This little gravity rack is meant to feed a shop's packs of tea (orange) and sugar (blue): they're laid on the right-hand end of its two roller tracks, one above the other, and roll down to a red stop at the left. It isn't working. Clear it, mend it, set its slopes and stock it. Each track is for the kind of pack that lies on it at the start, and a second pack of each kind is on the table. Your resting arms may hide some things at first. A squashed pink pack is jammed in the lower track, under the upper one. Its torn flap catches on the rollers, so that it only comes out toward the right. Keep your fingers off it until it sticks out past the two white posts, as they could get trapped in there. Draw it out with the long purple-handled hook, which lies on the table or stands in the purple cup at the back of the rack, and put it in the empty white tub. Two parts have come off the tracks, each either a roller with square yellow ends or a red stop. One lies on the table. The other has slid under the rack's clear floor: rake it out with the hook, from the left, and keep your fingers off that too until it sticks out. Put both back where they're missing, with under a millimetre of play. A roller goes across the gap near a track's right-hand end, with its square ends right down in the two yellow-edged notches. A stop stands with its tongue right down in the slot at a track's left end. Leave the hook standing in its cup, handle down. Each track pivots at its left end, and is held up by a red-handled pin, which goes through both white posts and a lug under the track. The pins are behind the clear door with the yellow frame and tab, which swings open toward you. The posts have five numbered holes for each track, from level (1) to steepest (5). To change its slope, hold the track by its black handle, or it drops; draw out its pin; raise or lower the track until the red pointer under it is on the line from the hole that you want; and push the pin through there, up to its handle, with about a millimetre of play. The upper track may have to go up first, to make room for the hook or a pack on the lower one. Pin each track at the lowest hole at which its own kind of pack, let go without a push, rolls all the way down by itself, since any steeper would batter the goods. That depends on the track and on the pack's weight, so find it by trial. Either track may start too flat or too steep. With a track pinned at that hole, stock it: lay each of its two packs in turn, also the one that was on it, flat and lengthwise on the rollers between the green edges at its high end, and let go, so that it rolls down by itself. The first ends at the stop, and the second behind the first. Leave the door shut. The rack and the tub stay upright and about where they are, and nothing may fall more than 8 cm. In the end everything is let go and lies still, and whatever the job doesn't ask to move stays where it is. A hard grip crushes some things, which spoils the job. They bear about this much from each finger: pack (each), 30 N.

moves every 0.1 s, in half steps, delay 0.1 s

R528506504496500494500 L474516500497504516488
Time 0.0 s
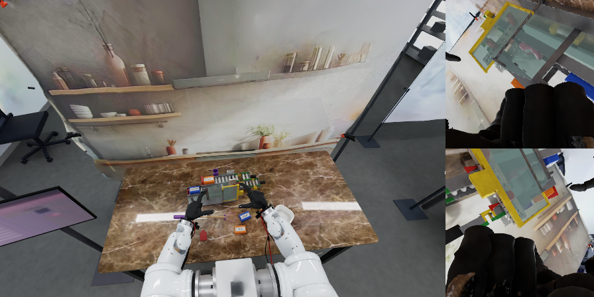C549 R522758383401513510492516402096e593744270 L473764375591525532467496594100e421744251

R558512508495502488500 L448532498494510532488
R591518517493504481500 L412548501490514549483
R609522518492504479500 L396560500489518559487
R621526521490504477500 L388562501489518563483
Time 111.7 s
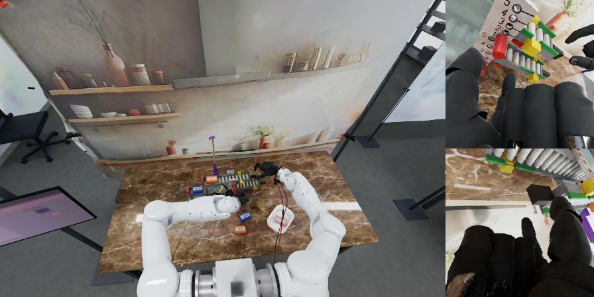C549 R548760425414550486516500401037e605714322 L513766396467546583591538515040e427701331

L500504498
L500504500
L500504500
L500504498
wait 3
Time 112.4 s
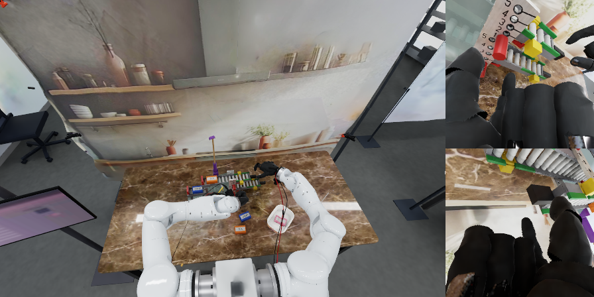C549 R548760425414550486516500401037e605714322 L513767396467546583591538515040e427701331

hold
R494508498 L497504512
R486518495 L496508524
R478526494 L491510535
R476528494 L493510540
R480524496500500500494 L491508533500500500492
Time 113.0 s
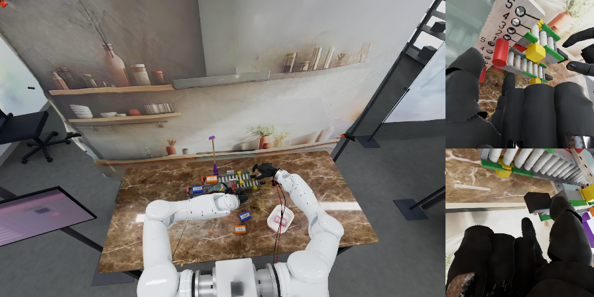C549 R545764424414550487515500401037e603715322 L513768400468546583591538515040e428701331

R486520497500500500494 L494504526500500500492
R492510499500500500468 L495502516500500500468
R498504500500500500470 L499500510500500500470
R500500500500500500493 L500498506500500500488
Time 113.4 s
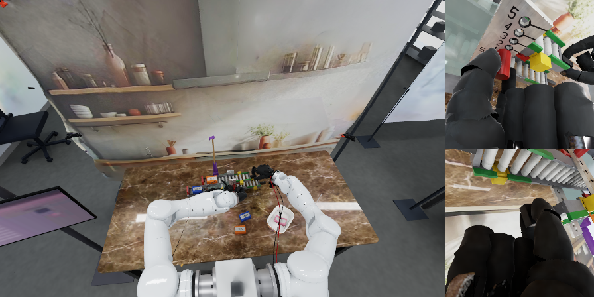C549 R542767424414550487516500401010e602717322 L512770404468546583591538514016e430701332

R500500500500500500493 L500498504500500500488
R500500500500500500493 L500498504500500500488
L500498504
L500498504
L500498504
L500498504
L500498504
L500498504
L500498504
L500498504
L500498504
L500498504
R500496500 L500498504
R500490500500500496493 L500500504
R500490500 L500500500
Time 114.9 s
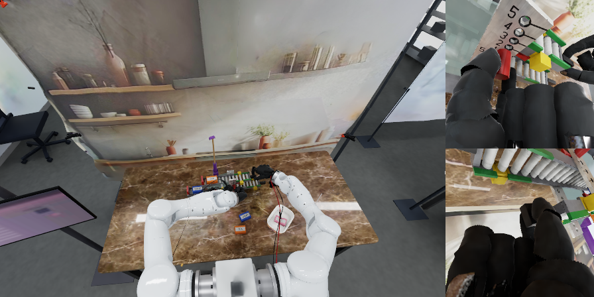C549 R542767424415550487515500401010e602717322 L512770404468547583591539514016e430701332

R500492500 L502500496
R500496500 L503500488
R500496500 L504500478
R500496500 L504502474
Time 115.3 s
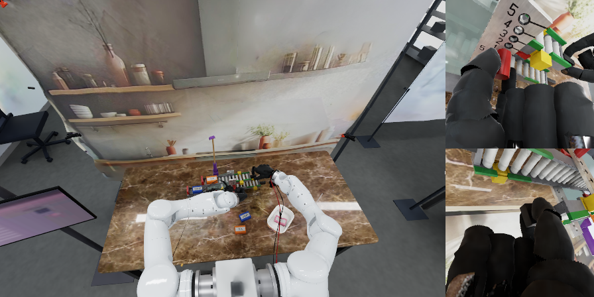C549 R542766424415551487515500401010e602716322 L512770403468546583591539514016e430701332

L504502472
L507500464
L507500458
L508500450
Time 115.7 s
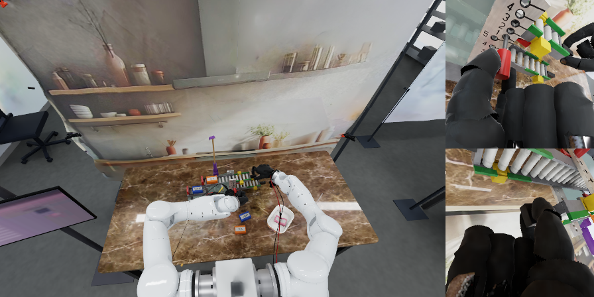C549 R542766424415551487515500401010e603716322 L513770397468546583591539514016e428702331

L508500446
L508500452
L505500460
L502498472
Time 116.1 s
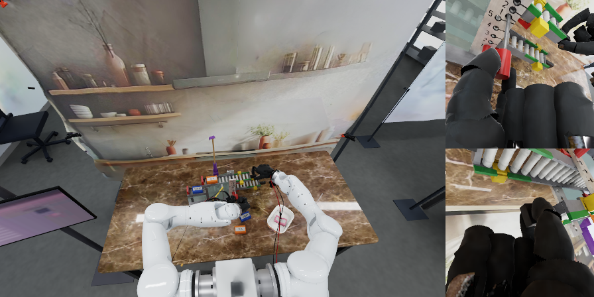C549 R542766424415551487516500401010e603716322 L515770387468546583591539514016e426704330

L502498480
L499498492
hold
R500492500500500498493 L496490500
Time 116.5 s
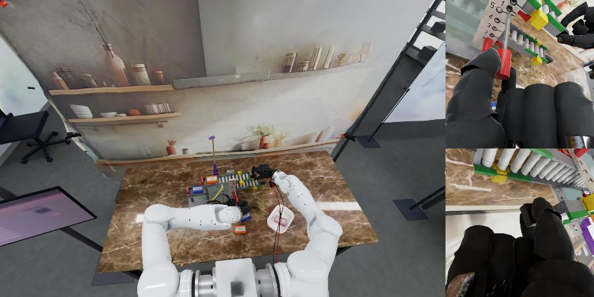C549 R542766424415551487516500401010e603716322 L516770383468546583591538513016e426705329

R498482500500500494493 L496482496
R498478502503500492493 L500480498
R498478502503500492493 L500484500
R498482500 L498490502
